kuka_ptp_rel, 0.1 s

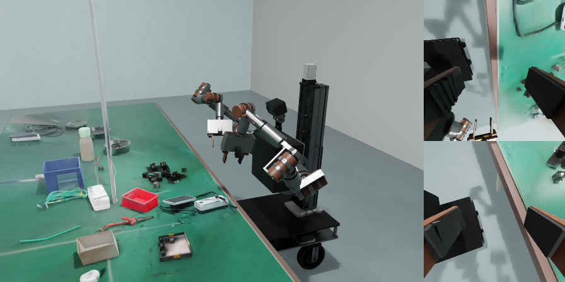R joints 42 61 8 -102 119 73 23, 398 -86 107, 20 55 -81, 95 -31 2, 72. L joints -59 51 14 -85 47 -99 32, 466 267 160, 17 -24 -95, 98 -6 19, 72. Torso joints 77. Base. Camera 1103 1801 864, -31 -89 -34, -94 33 0

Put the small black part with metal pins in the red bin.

SET_base({forward 4.8, left -1.4, turn_left -0.02})
